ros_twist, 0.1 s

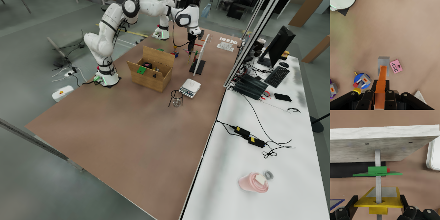R 556 18 208, 17 2 -98, 11 -99 0, 76. L 328 416 336, 6 -8 -100, 82 57 0, 15. Camera 847 -1159 868, -23 55 -81, 88 47 7

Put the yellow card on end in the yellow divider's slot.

right_twist: {linear: {x: -0.049, y: -0.005, z: 0.000}, angular: {x: 0.00, y: 0.00, z: 0.00}}
right_gripper: {position: 0.036}
left_twist: {linear: {x: 0.000, y: 0.000, z: 0.000}, angular: {x: 0.00, y: 0.00, z: 0.00}}
left_gripper: {position: 0.000}
